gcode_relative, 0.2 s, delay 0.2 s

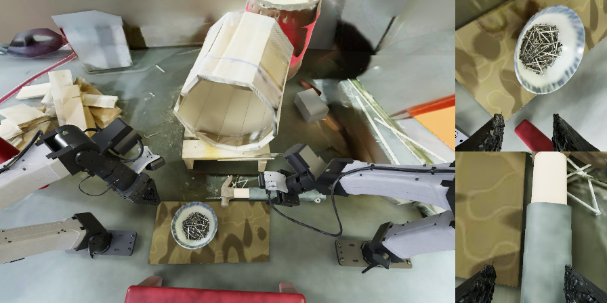R 160 -108 43, -2 59 -80, 100 6 2, 52. L 93 221 162, -23 -47 -85, -35 -77 53, 37. Camera -85 4 732, 51 4 -86, 4 -100 -2

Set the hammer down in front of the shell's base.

T1 G91 G1 X-5.6 Y-14.2 Z13.1 A0.1 B-0.8 C-0.3 S52.2
T2 G91 G1 X0.0 Y0.0 Z0.0 A0.0 B0.0 C0.0 S38.2
